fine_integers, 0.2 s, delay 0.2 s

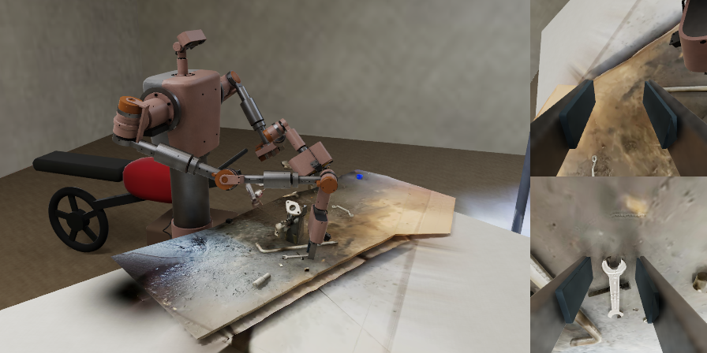R 576 -190 21, -16 -6 -99, 34 -94 0, 38. L 593 -22 215, 68 -27 -68, -68 -57 -45, 42. Camera 941 -1679 865, -32 88 -34, 94 34 0
57599,-18994,2127,30537,5275,-2602,3787,59267,-2216,21506,-24056,13933,-11900,4169

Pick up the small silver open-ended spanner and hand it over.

57577,-18990,1620,30540,5300,-2603,0,59279,-2356,21675,-24086,13950,-11939,4202
